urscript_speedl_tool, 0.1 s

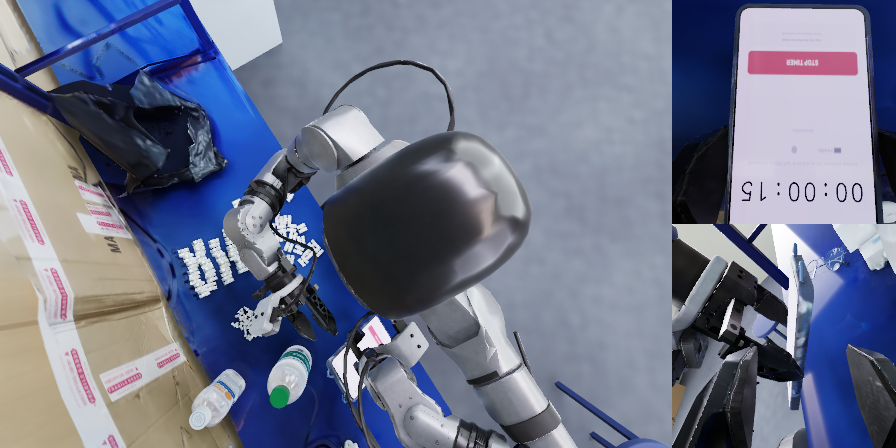R -25 566 -101, 59 20 -78, -64 70 -31, 49. L 55 616 -147, -11 99 -1, 54 5 -84, 79. Camera 732, 0 99 15, 100 0 0

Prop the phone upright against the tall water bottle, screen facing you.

speedl(in_tool([0.002, -0.003, 0.008, 0.00, 0.00, 0.00]), a=5) # right
rq_move(103) # right
speedl(in_tool([-0.001, -0.004, 0.000, -0.02, -0.02, 0.08]), a=5) # left
rq_move(135) # left
